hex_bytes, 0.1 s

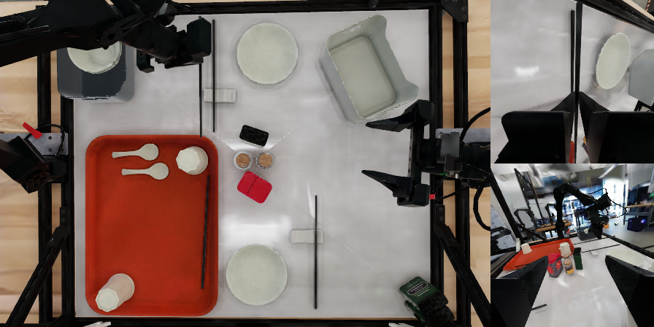R 206 523 26, -99 6 14, 15 17 97, 79. L -119 630 221, 52 86 -3, 86 -51 3, 4. Camera 697, -3 100 0, 100 3 0

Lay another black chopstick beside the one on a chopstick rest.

80080080080080080000283A7C989F7F87FB7FCFFF
